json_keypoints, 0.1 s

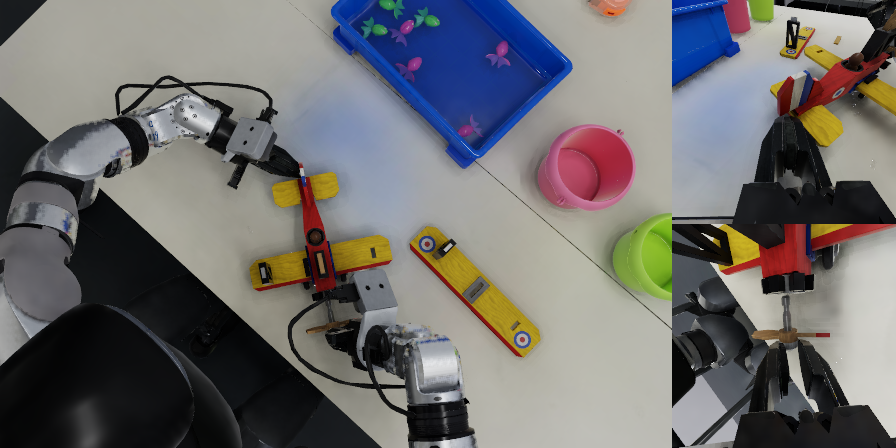R 164 -99 53, -27 46 -85, 67 -54 -51, 18. L 297 96 36, 27 -87 -41, -95 -30 1, 0. Camera 192 -68 905, 10 8 -99, 65 -76 0
{"right": {"points": [196.8, -154.1, 154.6, 151.0, -89.2, 62.6, 176.5, -109.7, 43.3]}, "left": {"points": [264.1, 199.9, 85.4, 287.3, 92.5, 36.2, 306.3, 98.6, 36.0]}}

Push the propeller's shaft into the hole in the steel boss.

{"right": {"points": [197.4, -154.4, 153.3, 157.6, -95.6, 56.1, 171.1, -106.5, 46.0]}, "left": {"points": [264.0, 200.0, 85.3, 287.3, 92.5, 36.2, 306.3, 98.6, 36.0]}}
